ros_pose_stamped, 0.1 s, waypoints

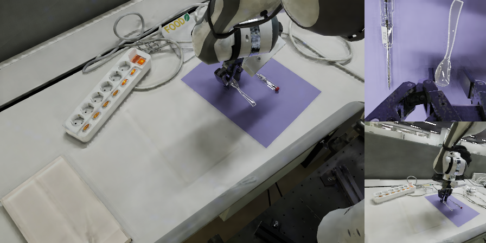R 503 -112 23, -7 -1 -100, -16 99 0, 40. Camera 98 370 872, 39 -29 -87, -59 -80 0
pose: {position: {x: 0.5029, y: -0.1119, z: 0.0231}, orientation: {x: 0.080, y: -0.996, z: 0.001, w: 0.034}}
gripper: {position: 0.0400}

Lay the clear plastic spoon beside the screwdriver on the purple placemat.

pose: {position: {x: 0.5012, y: -0.1115, z: 0.0548}, orientation: {x: 0.080, y: -0.996, z: 0.002, w: 0.035}}
gripper: {position: 0.0401}
